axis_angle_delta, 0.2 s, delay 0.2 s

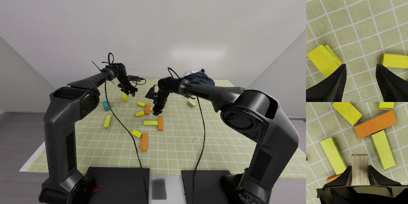R 345 -4 63, 6 16 -99, 92 -40 -1, 29. L 495 184 80, 19 -10 -98, -38 -93 2, 44. Camera 16 28 504, 68 -1 -73, -1 -100 1

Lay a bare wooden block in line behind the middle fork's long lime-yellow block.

right position: -2.5 6.2 -0.1; rotation: -0.02 -0.08 1.00 7.7; gripper: 0.0
left position: 1.9 4.2 -0.3; rotation: 0.03 -0.06 1.00 18.1; gripper: 4.4
